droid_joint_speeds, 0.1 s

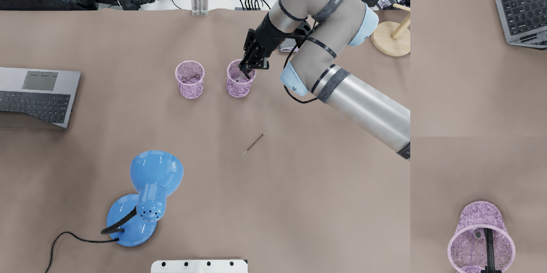R joints 53 -42 64 -60 139 142, 649 -139 138, -6 37 -93, -99 -15 0, 12. L joints -87 -79 -106 -89 -131 14, 415 810 227, 0 9 -100, -33 -94 -8, 87. Camera 188 -15 796, 34 -1 -94, -1 -100 1

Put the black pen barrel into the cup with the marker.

[-0.02, 0.00, -0.08, 0.09, -0.02, 0.02, 1.00, 0.00, 0.00, 0.00, 0.00, 0.00, 0.00, 0.00]
